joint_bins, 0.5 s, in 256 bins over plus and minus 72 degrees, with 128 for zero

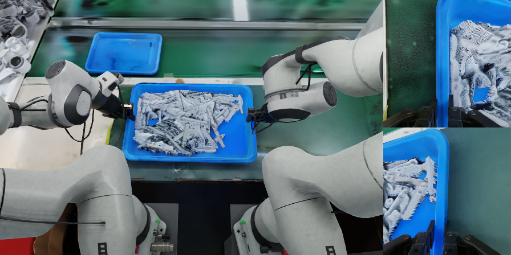R joints -78 25 70 -159 68 177 -78, 389 -197 34, 28 39 -88, 2 -92 -40, 17. L joints -77 -44 113 -152 46 153 -5, 393 265 35, 10 -39 -92, -2 -92 39, 17. Camera -119 16 923, 47 1 -88, 1 -100 -1

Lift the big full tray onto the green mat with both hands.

128 129 128 128 130 130 126 0 128 129 128 128 127 128 129 1
